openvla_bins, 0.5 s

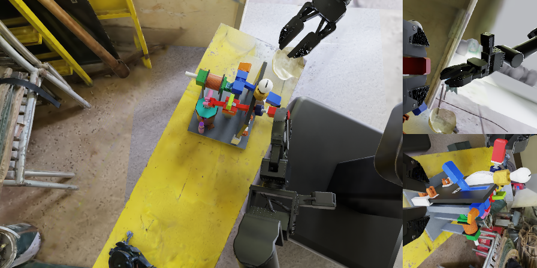R 235 -231 776, -65 66 37, -66 -73 15, 21. L 195 -42 674, 21 -94 25, 39 32 86, 26. Camera 913, 0 -20 -98

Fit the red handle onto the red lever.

128 128 128 128 128 128 67 122 126 131 128 128 128 0
